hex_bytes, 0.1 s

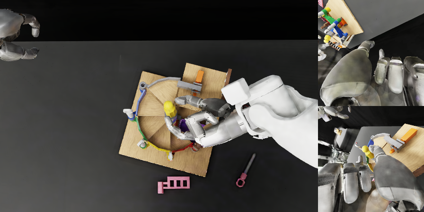R 35 793 154, -85 20 50, 51 1 86, 36, tips -51 -72 197, -47 -116 197, -26 -77 96, -8 -80 90, 10 -86 79. L -291 779 312, 26 97 2, -10 0 100, 28, tips -47 77 194, -46 113 194, -25 79 99, -6 81 93, 14 87 84. Camera 1030, 0 98 20, 100 0 0

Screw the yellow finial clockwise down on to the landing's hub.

80580A7D980080080099B800800800800800800800800800800800800800800800800800800800800800AFD800800800800800800800800800800800800800800800
